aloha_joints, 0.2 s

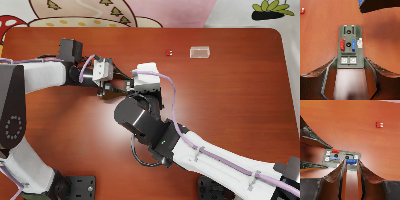R joints 58 92 39 17 46 24, 293 4 88, 91 9 -40, 12 -99 5, 18. L joints -4 117 53 -14 76 76, 314 71 18, -2 -97 -24, -100 1 2, 48. Camera 103 -9 675, 24 0 -97, 1 -100 0
[-0.072, 2.044, 0.929, -0.237, 1.324, 1.325, 0.55, 1.007, 1.601, 0.689, 0.292, 0.804, 0.424, 0.20]

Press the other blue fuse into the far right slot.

[-0.078, 2.038, 0.920, -0.230, 1.315, 1.327, 0.43, 1.025, 1.705, 0.651, 0.674, 0.972, 0.311, 0.04]
